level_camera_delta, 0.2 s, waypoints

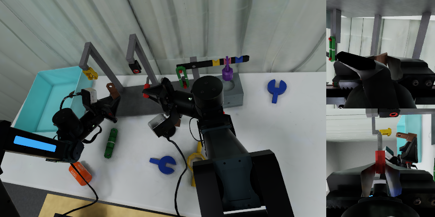R -162 454 327, -90 2 43, 1 100 -3, 15. L -326 574 414, 57 19 80, -82 14 56, 26. Camera 705, -22 84 50, 97 26 0

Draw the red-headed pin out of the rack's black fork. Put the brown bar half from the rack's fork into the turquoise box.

R500500500500500500485 L430500480482481501474
